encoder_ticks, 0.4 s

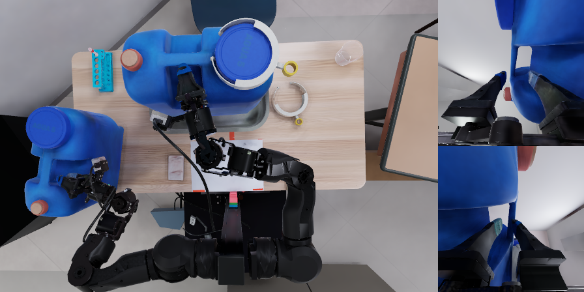R joints 100 -4 -71 70 3 23 -60, 460 101 582, 97 26 -2, 2 1 100, 16. L joints -35 -105 74 116 5 40 84, 203 503 367, 37 93 -4, -1 -4 -100, 42. Camera 304 0 1214, -2 5 -100, -3 -100 -4
3190,2001,1241,2843,2080,2306,1361,16,1648,859,2888,3373,2102,2500,2999,42

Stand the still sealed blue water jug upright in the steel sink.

3092,2055,1183,2948,2027,2230,1370,0,1648,859,2888,3373,2102,2500,2999,42
